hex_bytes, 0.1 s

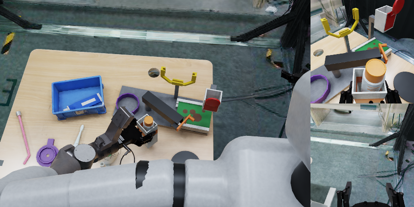R 508 971 682, -7 57 82, 100 2 7, 70. L -30 972 457, 69 44 57, 64 -2 -77, 54. Camera 1115, 0 87 49, 100 0 0

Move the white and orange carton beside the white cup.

8008008008008008000007CC7627B98157FB7E7D3C
